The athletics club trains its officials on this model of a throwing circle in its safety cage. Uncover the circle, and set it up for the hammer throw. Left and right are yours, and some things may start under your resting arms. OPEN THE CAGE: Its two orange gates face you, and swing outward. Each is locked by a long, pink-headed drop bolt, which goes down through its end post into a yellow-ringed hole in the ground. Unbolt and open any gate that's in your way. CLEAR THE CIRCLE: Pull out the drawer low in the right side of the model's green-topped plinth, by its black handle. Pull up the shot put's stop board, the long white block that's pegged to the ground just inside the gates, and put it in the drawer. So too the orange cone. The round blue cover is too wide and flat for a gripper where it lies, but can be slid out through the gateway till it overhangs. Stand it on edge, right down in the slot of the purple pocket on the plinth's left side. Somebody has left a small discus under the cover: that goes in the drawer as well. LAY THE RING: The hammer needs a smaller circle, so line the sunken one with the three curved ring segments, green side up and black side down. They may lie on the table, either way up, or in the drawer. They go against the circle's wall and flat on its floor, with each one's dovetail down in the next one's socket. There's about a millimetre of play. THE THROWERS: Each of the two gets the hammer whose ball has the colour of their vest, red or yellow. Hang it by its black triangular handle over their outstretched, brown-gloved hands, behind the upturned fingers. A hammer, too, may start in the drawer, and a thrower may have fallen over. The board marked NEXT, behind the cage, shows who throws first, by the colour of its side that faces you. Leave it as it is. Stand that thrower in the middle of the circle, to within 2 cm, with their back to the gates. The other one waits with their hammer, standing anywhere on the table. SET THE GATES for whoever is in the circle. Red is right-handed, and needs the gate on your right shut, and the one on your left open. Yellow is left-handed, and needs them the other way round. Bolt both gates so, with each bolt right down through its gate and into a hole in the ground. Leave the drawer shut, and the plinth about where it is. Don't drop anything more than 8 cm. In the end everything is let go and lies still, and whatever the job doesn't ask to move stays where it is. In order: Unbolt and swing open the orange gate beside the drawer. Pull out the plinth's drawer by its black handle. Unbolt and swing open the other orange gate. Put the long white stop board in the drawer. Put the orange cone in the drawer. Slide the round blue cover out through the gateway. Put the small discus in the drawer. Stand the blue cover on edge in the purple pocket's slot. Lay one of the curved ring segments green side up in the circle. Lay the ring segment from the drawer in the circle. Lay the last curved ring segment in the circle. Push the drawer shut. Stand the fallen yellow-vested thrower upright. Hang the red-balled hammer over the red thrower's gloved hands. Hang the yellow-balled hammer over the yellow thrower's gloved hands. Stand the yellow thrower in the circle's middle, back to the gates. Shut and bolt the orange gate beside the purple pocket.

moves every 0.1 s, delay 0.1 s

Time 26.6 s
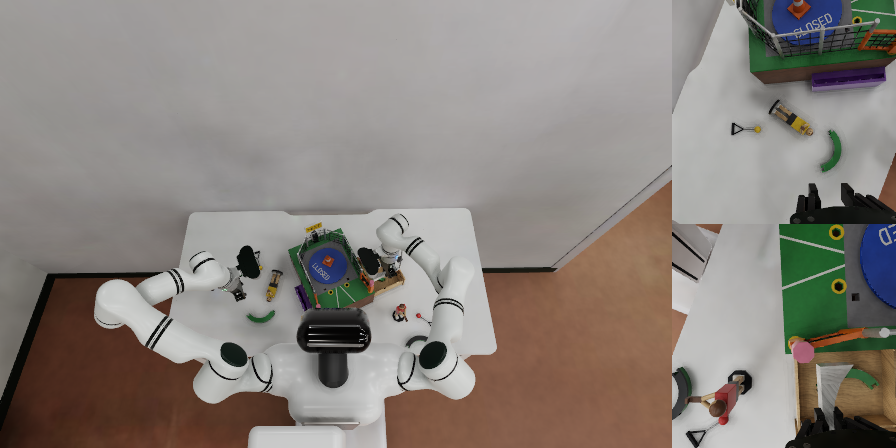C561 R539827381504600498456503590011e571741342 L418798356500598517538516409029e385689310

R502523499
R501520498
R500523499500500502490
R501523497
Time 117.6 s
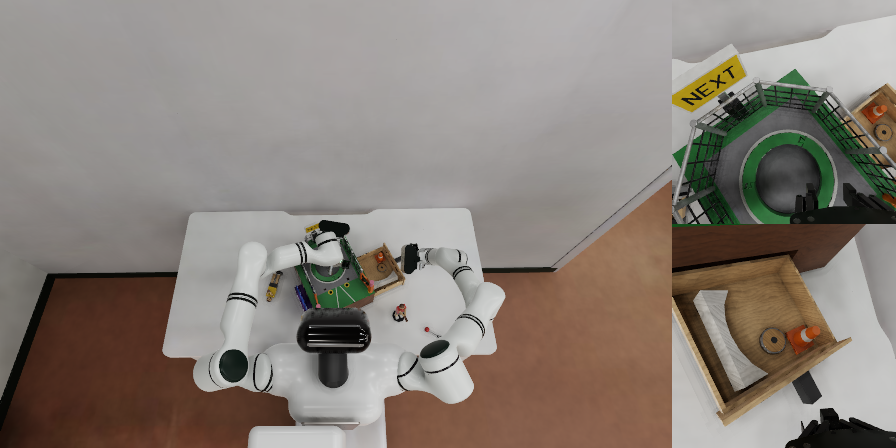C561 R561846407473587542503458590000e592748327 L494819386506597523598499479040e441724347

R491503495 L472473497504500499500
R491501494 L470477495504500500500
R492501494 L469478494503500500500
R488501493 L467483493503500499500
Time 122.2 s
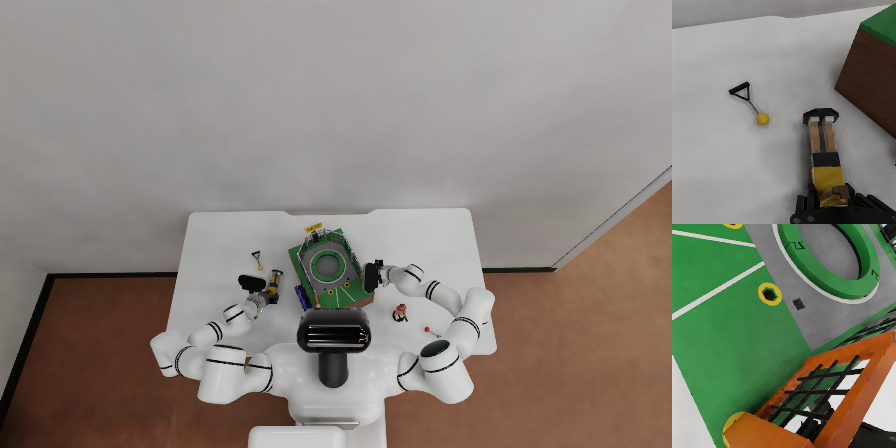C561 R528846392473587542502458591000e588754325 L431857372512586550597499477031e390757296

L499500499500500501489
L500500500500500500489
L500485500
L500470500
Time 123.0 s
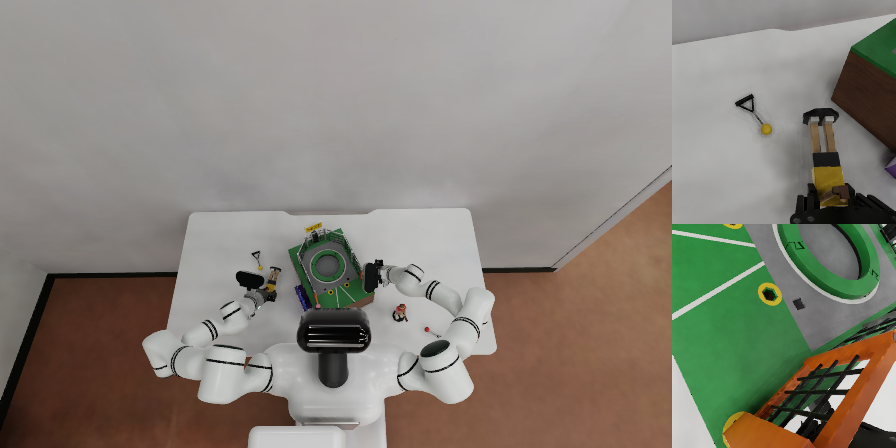C561 R528846392473587542502458591000e588754325 L430849372512586550597500477032e387753296

hold
hold
hold
hold
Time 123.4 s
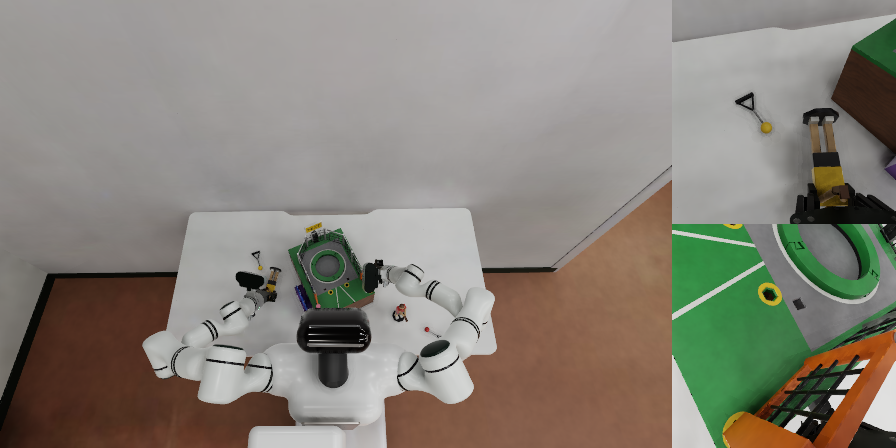C561 R528846392473587542502458591000e588753325 L430849372512586550597500477032e387753295

R509491502501498499500 L500497500502507504490
R518482505503495497500 L499495500503513507490
R524484504506490493532 L498493501504515509490
R527492501508487490532 L497492503504516510490
R526497495508486490523 L498493502504516510490
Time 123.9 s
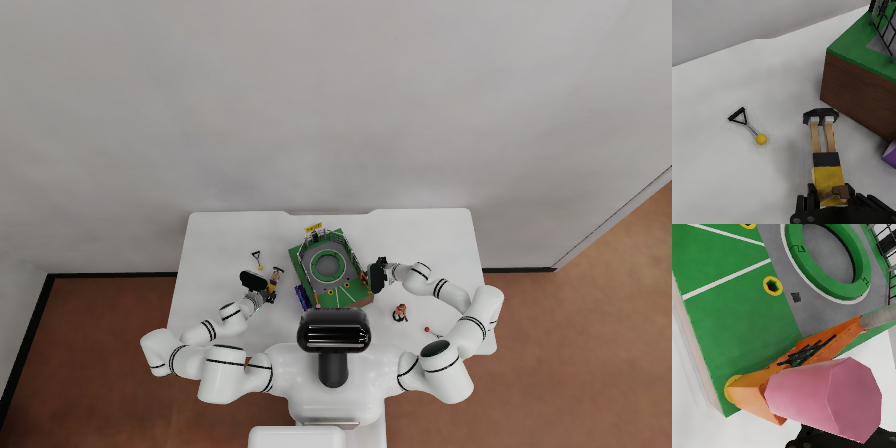C561 R533841392472586543490453588017e593749324 L430848371512585551591511460032e386751296

R527497493509486490506 L497492503505515510490e500503490
R528498490509487490500 L499492501506514510490e501507485
R528500488508487490500 L500494498505511509490
R527501486508486489500 L500494500505514511490
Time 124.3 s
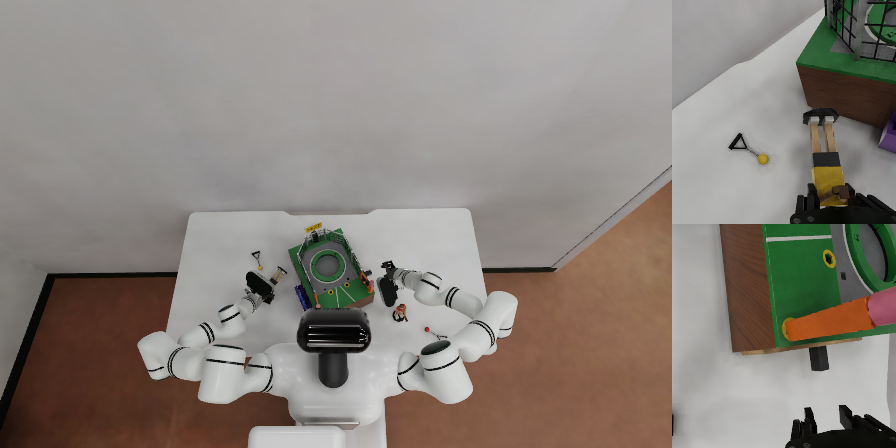C561 R540839388472583548467445577031e600746318 L429844372510583555577528443032e385751294

R527501484508486489500 L499493502505514511490
R527502481508486490500e516497471 L498492502506513512490e504510483
R528503480508486490500e515498468 L499492502506513512490e510519471
R528504480508487491500 L501495498505510510490
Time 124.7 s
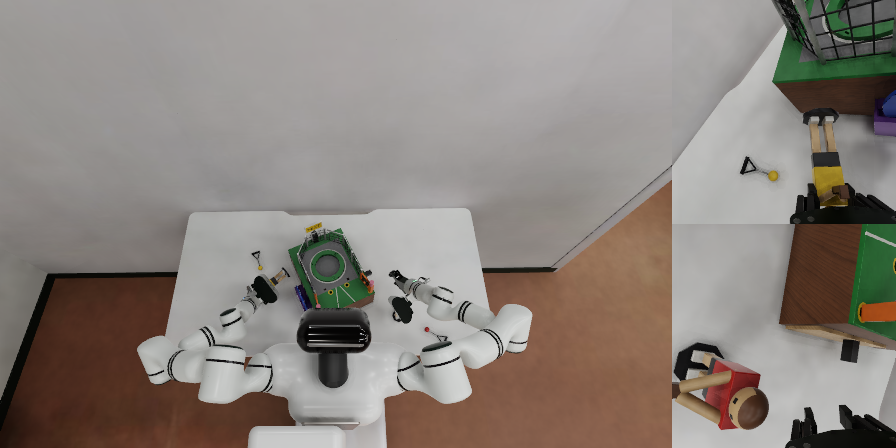C561 R548839380472581552444443560031e607744309 L429841374508579560556547431032e387753290

R527504479509486491500 L501494499505510510490
R527506475508485490500 L502494499505510510490
R526506474508486490500 L502494500506510510490e536526462
R525506475508486490500e505499464 L502495499506509510490e541525463
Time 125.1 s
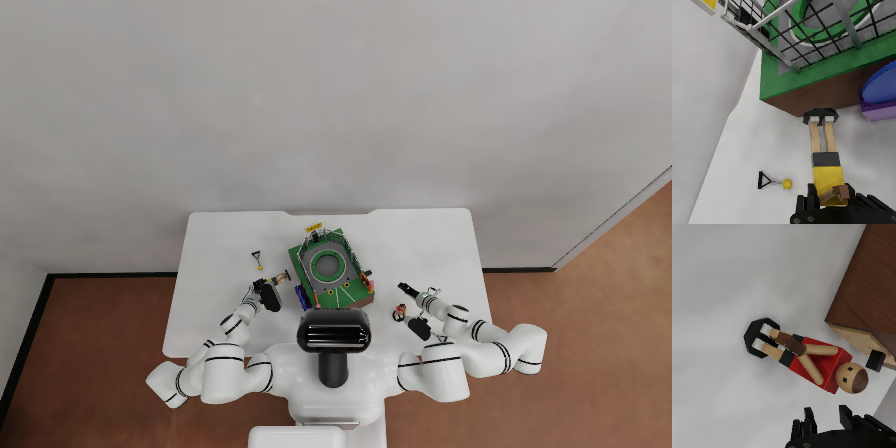C561 R555840372470578555429443541031e611743297 L428838374506576565535559427032e393761278

R526507474508486490500 L503495499505508509490
R527508474507488492500 L504494500505509510490
R526508473507486490500 L502493502506510512490e536512478
R524508474508485490500 L502494501506509511490e536510480
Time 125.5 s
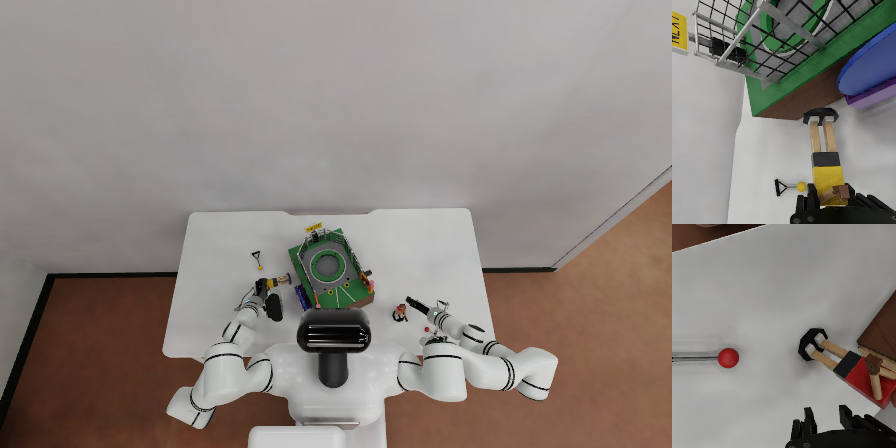C561 R563843360466574558415449514031e612742282 L428836374503571571506570429032e409769266

R523508475508486491500 L503494501506508510490
R522509475507487491500 L503494501506509511490
R520509475507486491500 L501495501505510513490
R519509476507486491500 L500496501505509513490
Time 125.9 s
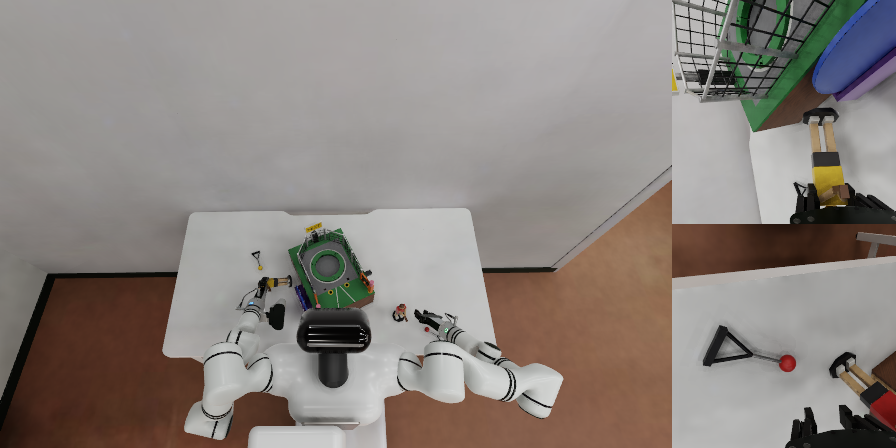C561 R570845350461571559409460489031e611741274 L429833375501565576481575437032e420771259

R519509476507486491500 L501495501506509512490
R516508478507485491500e500499500 L501496501505509512490
R515509478506485491500e501500503 L501496501505510513490
R513507484507485492500 L502496501505510513490
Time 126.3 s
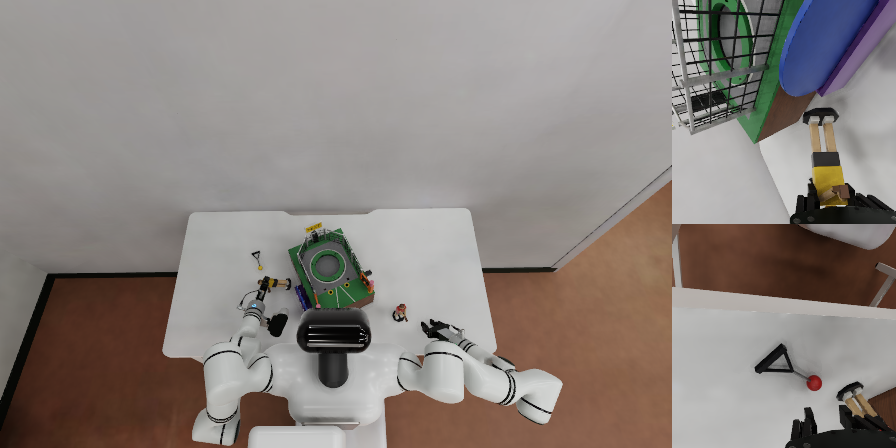C561 R575848341457569558410473465031e610742271 L429831375500559581457573447032e425771256

R510507487508485491500 L502497500504510514490e508499494
R507506490508485491500 L501498500504509514490
R507505492507485492500e501503513 L501497501505508512490
R506505496507484491500e503502518 L502498500504510514490
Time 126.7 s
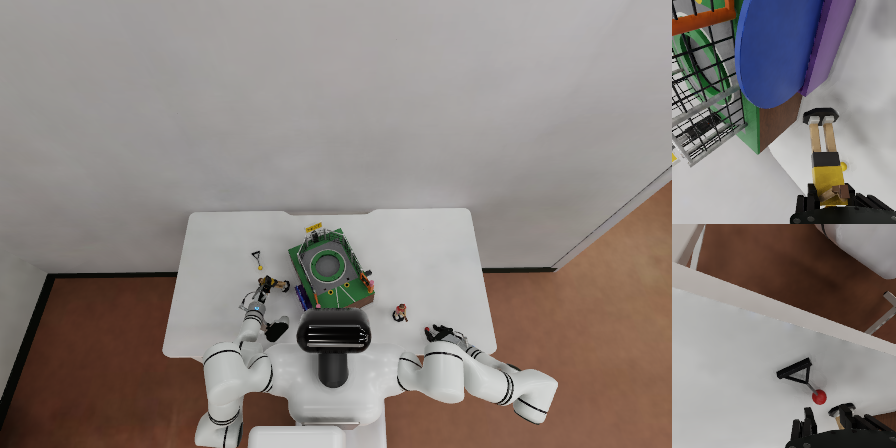C561 R578849337453567558416487447031e609744272 L429830376500554584437565458032e427770254

R504503502507485491500 L501498500504510514490
R503503501504491495500 L501498500504510514490
R503503499501497498500 L501499499503510515490
R504502499 L501500499503510515490
